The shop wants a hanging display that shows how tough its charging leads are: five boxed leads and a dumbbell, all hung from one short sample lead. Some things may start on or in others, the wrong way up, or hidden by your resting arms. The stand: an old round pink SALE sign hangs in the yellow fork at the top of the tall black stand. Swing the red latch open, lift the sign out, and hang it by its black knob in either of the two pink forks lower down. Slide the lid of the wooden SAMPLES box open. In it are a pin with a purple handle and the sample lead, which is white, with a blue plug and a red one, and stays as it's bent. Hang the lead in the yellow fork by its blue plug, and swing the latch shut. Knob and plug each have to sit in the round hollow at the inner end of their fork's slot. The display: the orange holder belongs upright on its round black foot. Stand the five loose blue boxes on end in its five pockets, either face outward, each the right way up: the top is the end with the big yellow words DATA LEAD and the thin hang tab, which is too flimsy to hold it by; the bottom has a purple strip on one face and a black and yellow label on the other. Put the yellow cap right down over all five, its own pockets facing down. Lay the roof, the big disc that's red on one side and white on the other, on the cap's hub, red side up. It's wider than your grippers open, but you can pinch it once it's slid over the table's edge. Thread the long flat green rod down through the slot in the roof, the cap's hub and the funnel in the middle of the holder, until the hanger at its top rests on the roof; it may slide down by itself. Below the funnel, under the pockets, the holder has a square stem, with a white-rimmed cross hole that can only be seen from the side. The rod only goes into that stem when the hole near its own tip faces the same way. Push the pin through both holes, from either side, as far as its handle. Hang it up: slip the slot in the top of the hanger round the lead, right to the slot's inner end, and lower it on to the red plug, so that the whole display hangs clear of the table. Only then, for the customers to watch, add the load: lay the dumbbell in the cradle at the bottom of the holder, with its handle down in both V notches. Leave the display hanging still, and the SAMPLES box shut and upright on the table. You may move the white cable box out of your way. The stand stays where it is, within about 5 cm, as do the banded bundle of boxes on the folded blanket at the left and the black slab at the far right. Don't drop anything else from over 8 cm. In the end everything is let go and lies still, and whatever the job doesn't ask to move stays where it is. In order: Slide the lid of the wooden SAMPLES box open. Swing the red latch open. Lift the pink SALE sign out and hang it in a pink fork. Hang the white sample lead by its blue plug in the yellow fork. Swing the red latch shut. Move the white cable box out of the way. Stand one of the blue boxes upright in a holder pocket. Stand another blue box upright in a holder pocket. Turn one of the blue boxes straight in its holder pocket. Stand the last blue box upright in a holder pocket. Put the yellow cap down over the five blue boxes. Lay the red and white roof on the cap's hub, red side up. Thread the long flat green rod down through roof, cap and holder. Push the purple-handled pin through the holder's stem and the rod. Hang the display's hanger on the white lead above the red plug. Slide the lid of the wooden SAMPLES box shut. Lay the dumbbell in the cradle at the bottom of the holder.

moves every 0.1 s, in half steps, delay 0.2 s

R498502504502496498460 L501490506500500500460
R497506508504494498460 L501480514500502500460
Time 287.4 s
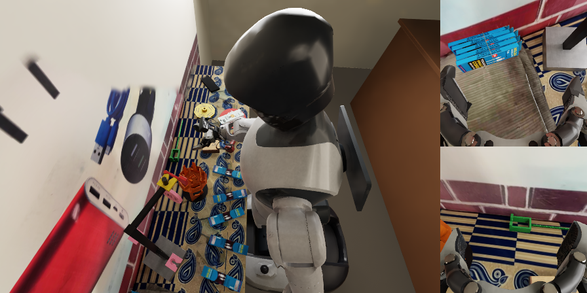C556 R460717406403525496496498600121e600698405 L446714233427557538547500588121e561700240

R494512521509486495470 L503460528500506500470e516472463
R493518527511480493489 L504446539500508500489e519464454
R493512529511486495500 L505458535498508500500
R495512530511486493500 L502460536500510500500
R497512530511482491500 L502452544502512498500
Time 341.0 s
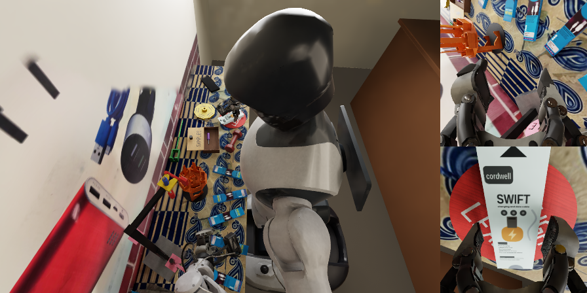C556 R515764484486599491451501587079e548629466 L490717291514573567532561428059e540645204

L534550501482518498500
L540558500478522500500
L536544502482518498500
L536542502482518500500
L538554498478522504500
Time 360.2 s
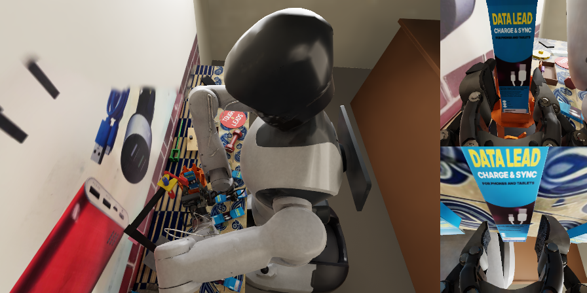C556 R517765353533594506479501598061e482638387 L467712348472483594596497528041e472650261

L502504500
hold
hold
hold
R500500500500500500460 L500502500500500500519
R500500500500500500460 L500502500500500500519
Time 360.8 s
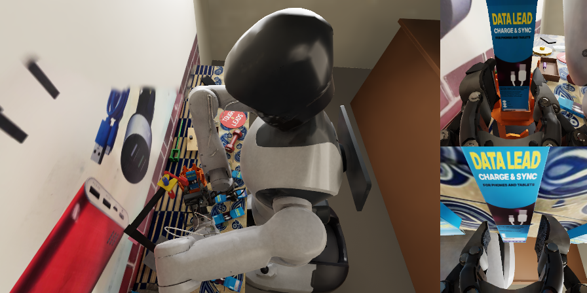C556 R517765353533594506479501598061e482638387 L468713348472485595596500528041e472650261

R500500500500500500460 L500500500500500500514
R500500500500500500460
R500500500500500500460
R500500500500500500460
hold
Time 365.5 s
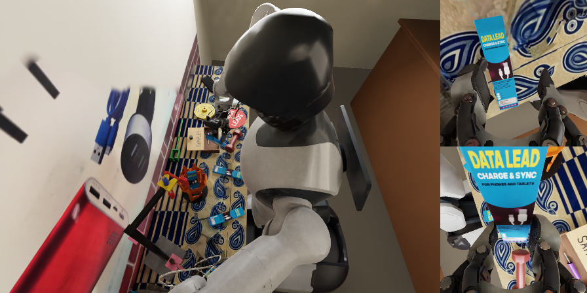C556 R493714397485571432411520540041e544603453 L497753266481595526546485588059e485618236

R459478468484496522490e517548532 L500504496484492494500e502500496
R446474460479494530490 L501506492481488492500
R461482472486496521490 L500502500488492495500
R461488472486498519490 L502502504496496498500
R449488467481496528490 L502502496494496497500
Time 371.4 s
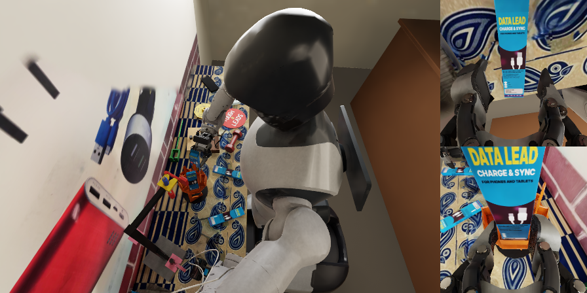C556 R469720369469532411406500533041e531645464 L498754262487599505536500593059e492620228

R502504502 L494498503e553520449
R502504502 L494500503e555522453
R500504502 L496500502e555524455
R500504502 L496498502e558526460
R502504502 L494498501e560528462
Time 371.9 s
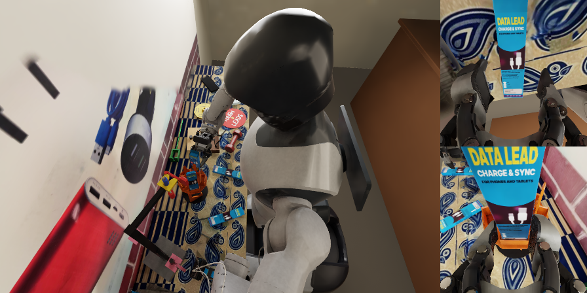C556 R469720369469532411406500533041e531645464 L498754263487599505536500593059e505626215

R502504502 L494500503e560532466
R500504502 L496500504e561534470
R500504502 L496500502e561534472
R502504502 L496498502e563536476
R502504502 L494498501e562538480
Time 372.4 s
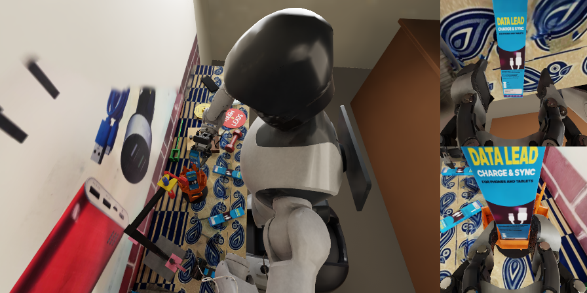C556 R469720369469532411406500533041e531645464 L498754263487599505536500593059e520633207

R500504502 L496500502e564540484
R500504502 L496500502e543528490
R502504502
R502504502
R500504502
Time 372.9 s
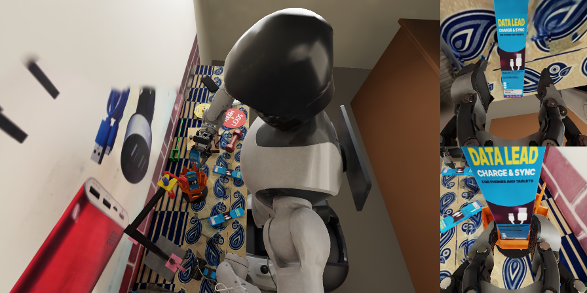C556 R469720369469532411406500533041e531645464 L497754263486599506535500594059e531640204

R500504502
R502504502
R502504502
R500504502
hold
R502504502
R502504502
R500504502
hold
R502504502
R500504502500496500490
R498504504500492500490
R491504505502482500490
R487504509502474500490
R481504510502468502490
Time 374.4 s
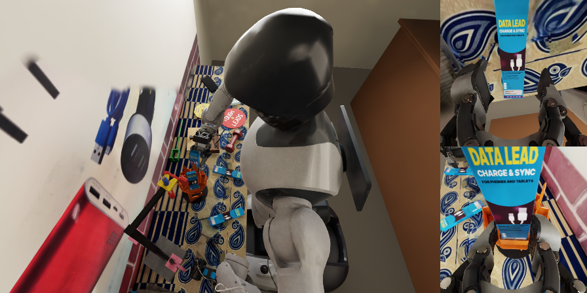C556 R469720369475532409404501527041e527644462 L497754263486599506535500594059e531640204

R479504508502464502490e422480460
R483504504502478502490e441482468
R488504503504480500490
R491504505502476500490
R487504505502476500490
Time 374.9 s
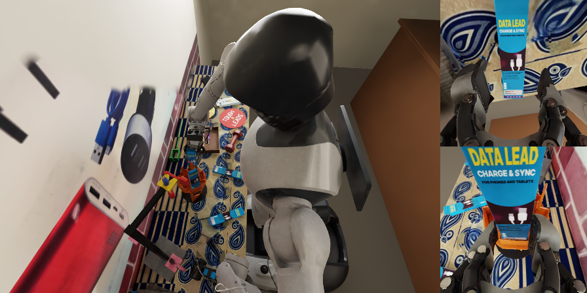C556 R465720371497532405400500504041e514641456 L497754263486599506535500594059e531640204

R486504503502476500490
R486504503502474500490e439494448
R488504499502482500490e450488455
R494506499502488500490
R498504502502490500490
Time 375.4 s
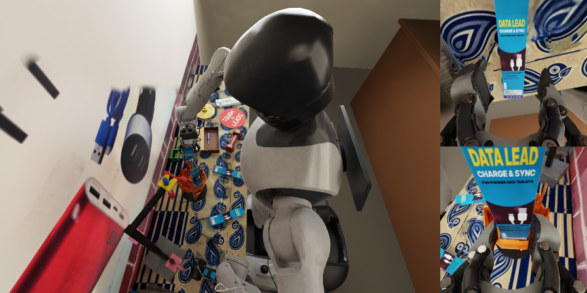C556 R462720371516532407401500484041e504641448 L497754263486599506535500594059e531640204

R500504502
R500504500e489494489
R502504500e493494491
R502504500
R502504500
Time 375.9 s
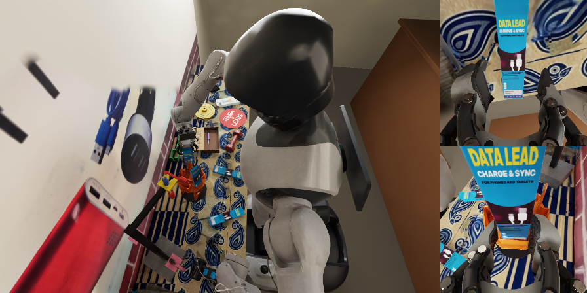C556 R462720371519532407402500480041e500640444 L497754263486599506535500594059e531640204

R502504500
R502504502
R502504502
R502504500
R502504500
R502504502
R502504502
R502504502
R504504502500500500521
R504504502500500500521
R501498508500500500516
R496492516e495486491
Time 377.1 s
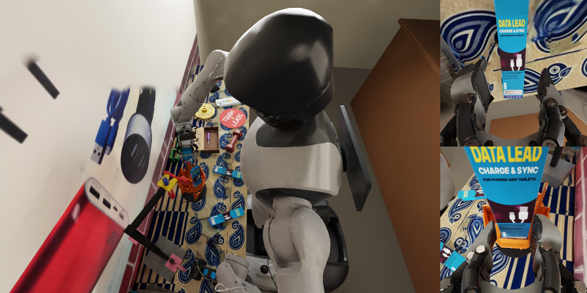C556 R462721372519533408402500480057e500639444 L497754263486599506535500594059e531640204

R493484531e497484494
R492484539
R494488538502498500500
R499494534504498502500
R511504531511494509500
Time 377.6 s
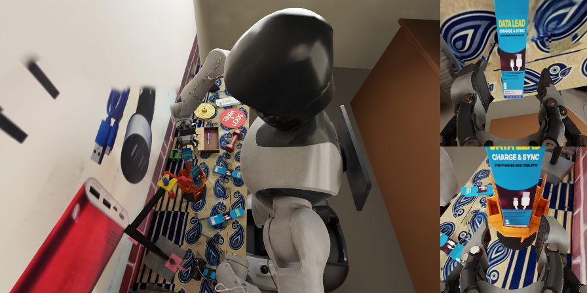C556 R461719379520534408402500479060e500637444 L497754263486599506535500594059e531640204

R519514530517490514500
R527514527518484518500
R532514525520480520500
R536512520520478518500
R539512514520478518500
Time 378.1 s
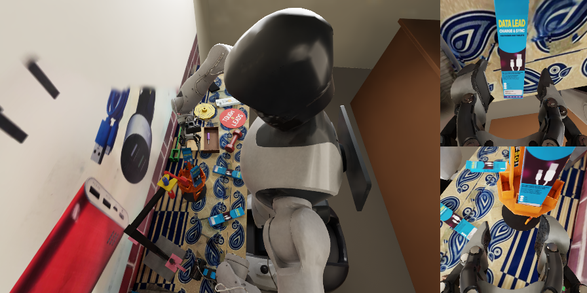C556 R466724387524551418406491467060e503632445 L497754263486599506535500594059e531640204

R544522506520476518500
R548530503518476516500
R553534497519474514500
R553536495519474514500
R551532491519474514500
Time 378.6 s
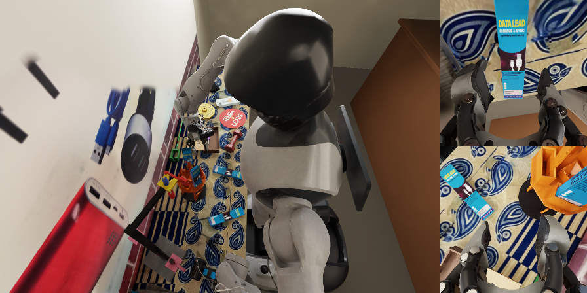C556 R477732390530570435417485446060e505625445 L497754263486599506535500594059e531640204

R551528489519472514500
R552526487518472516500
R552528487518472516500
R554532487519472514500
R554536485519470514500
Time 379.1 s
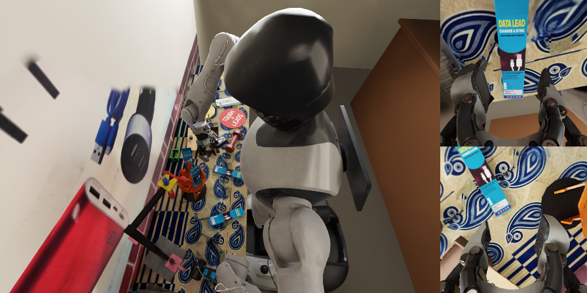C556 R488741390530585457434486426060e503621442 L497754263486599506535500594059e531640204

R550534485519472514500e480506480
R544530482517474512500e478508480
R528516485509482507500
R525512487511482507500
R521514490513482509500
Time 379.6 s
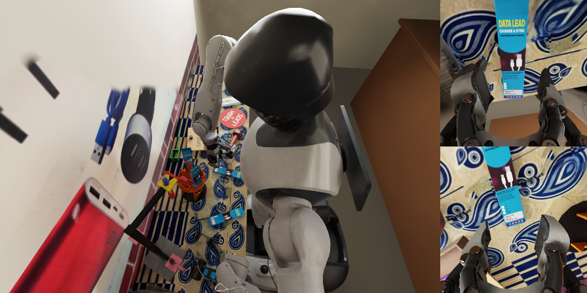C556 R497749388526594477453492412060e499621437 L497754263486599506535500594059e531640204

R528512485511482507500
R521510488509486507500
R521508488508488505500
R519508490506490503500
R519508490506490503500
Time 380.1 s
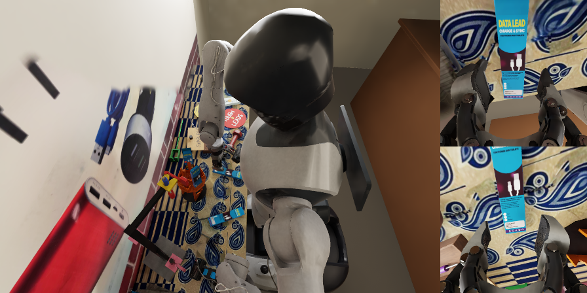C556 R500753387518598491464498407060e495622432 L497754263486599506535500594059e531640204

R515504493504492502500
R515502491502492500500
R513504493504492502500
R511502493
R511498493
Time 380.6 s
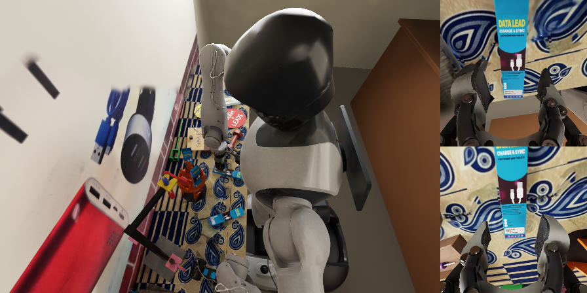C556 R502754386515599496470501405060e493623429 L497754263486599506535500594059e531640204

R505498494
R504498496
R502498498
hold
hold
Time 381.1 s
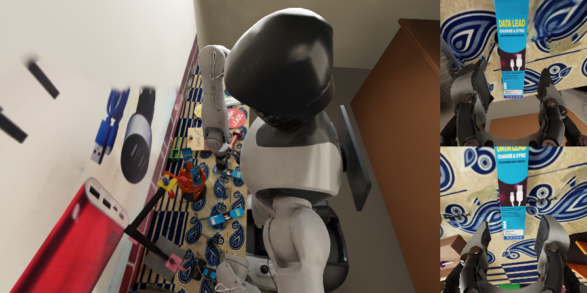C556 R503754385515599496471501404060e492624428 L497754263486599506535500594059e532641204

hold
R504506498 L500508500
R504514498 L502514498
R504526500 L502526496
R504532500 L500532500
R506530503 L500530498
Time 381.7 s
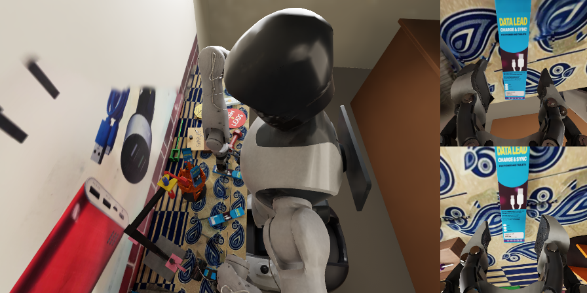C556 R503757385516599496472501404060e491626428 L498757262486599505536500593059e538646204

R506524503 L502524498
R504520502 L502518498
R502516500 L502514498
R502514500 L502514498
R502514500 L502514500
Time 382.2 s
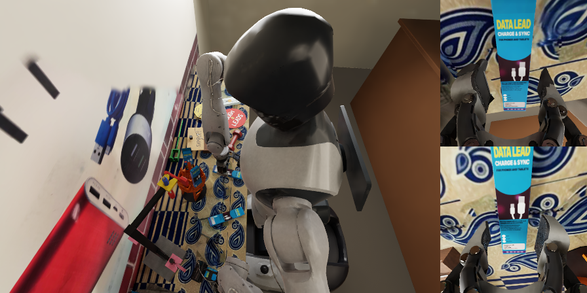C556 R504762385516599496471501404060e490631427 L498763262486599506535500594059e545655205

R502510500 L502510500
R502510500 L502508500
R500510500 L502510498
R500508500 L502506498
R500504500
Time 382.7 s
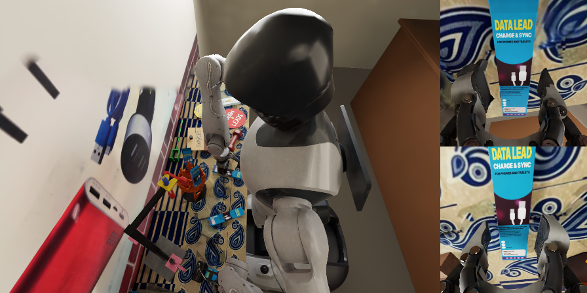C556 R505765385516599496471501404060e489633426 L498765261486599506535500594059e546657205

hold
hold
R500502500498500500460
R500500502498500500460
R500500502500502498460
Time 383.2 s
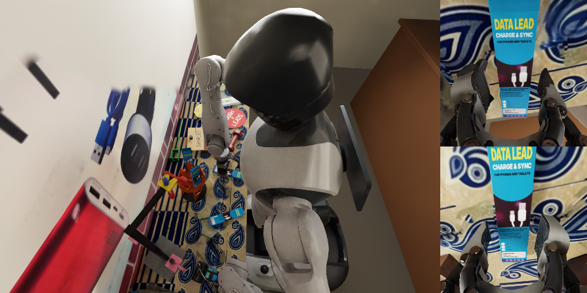C556 R504765385516599496472500404050e489633426 L498766261486599506535500594059e546658205

R500500502500502500460
R500500502500500500460
R500500502500500500460
R500492500
R500486500
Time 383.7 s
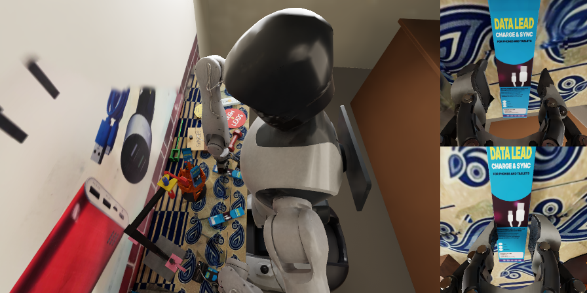C556 R504765385516599496472500404041e489632427 L498766261486599506535500594059e546658205

R498472500498504500490
R496460500494506499490
R490458497486514501490
R488460495480520500490
R489466493476524500490
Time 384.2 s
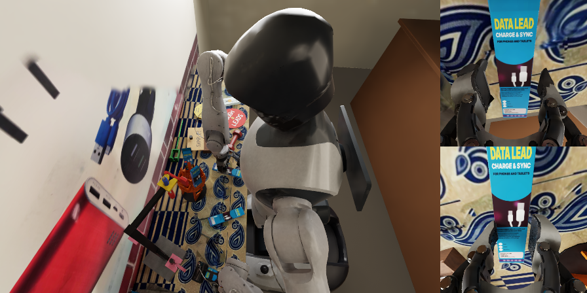C556 R503758385516598490468496405041e493628431 L498766261486599506535500594059e546658205

R487470493472526501490
R490468495472528501490
R492466497472528499490
R490460499470528501490
R488458503470528501490
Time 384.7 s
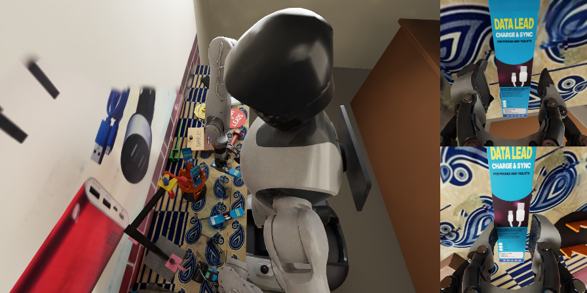C556 R501750382511593464449474418041e505624445 L498766261486599506535500594059e546658205

R490456501470528501490
R488458499472528501490
R488460495470528501490
R487462493470526501490e574520542
R487468493470526501490
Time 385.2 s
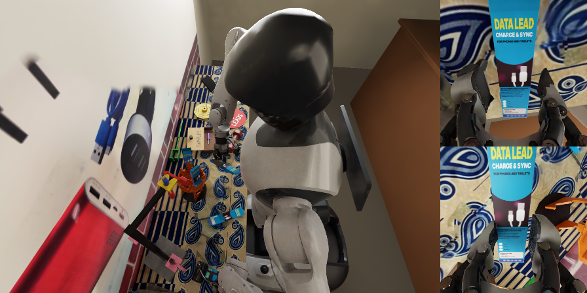C556 R498740382499580440433455441041e522624457 L498766261486599506535500594059e546658205

R483470492470528503490
R484474494470528501490
R486476495470528499490
R486478497470528501490
R486476497470528501490
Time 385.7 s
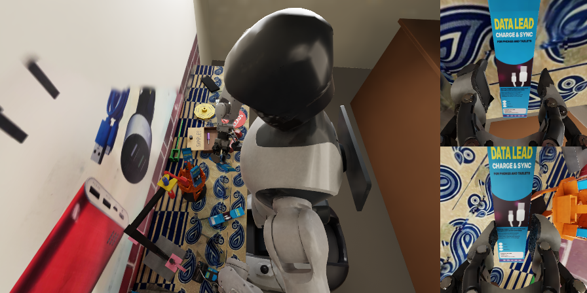C556 R495733380483562423423443471041e536630464 L498766261486599506535500594059e546658205

R488476497470526499490
R488474495470526499490
R489472491472526501490
R489470489470526501490
R490466483468526499490
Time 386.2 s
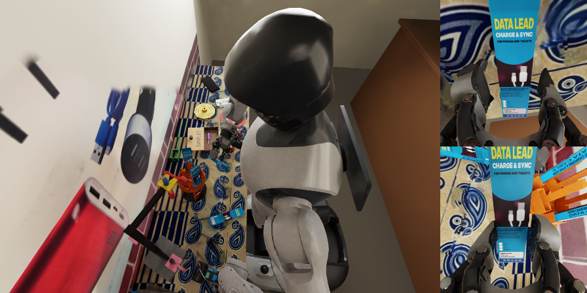C556 R492726379464540416421439505041e545637467 L498766261486599506535500594059e546658205

R490466479470526499490
R489462475470526501490
R489462473468526501490
R487460471466524499490
R485458468466524499490
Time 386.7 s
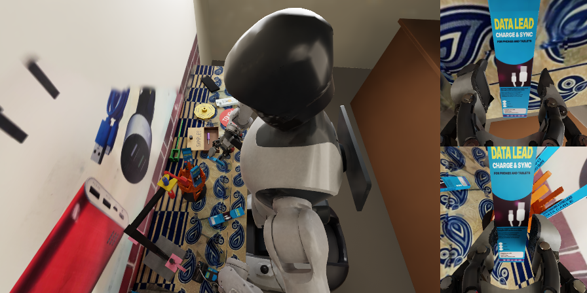C556 R489718375445518419426444537041e553646467 L498766261486599506535500594059e546658205

R481454472468526501490
R477452473468528503490
R478458478468526503490
R478462482466526503490
R480470484468528501490
